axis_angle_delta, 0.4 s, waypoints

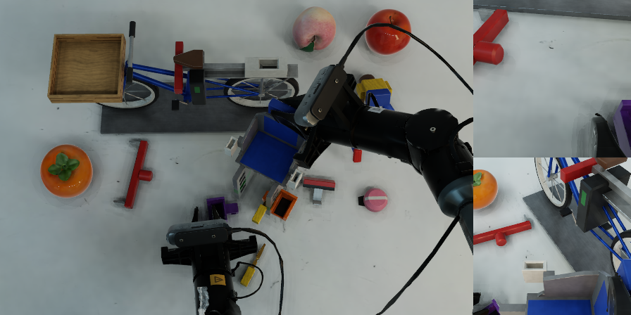R 442 -67 181, 40 75 -52, 88 -47 0, 14. L 327 47 22, 87 14 -47, 15 -99 -1, 19. Camera 96 -8 934, 34 1 -94, 2 -100 0

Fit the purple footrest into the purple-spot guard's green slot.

right position: 0.9 -0.6 -0.5; rotation: -0.10 0.10 -0.99 2.6; gripper: 0.0
left position: 0.4 -0.4 -0.4; rotation: -0.50 0.62 -0.60 1.1; gripper: 2.0
